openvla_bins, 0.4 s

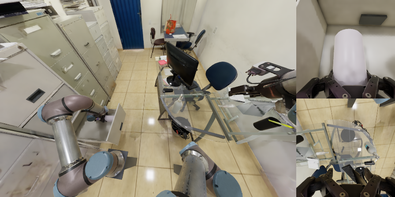R 449 -20 408, 13 14 98, -99 -9 14, 87. L -567 285 1165, 38 56 73, -5 80 -60, 81. Camera 771, -5 -59 -80

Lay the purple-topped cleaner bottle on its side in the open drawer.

128 128 128 128 128 128 255 129 130 130 128 128 128 119
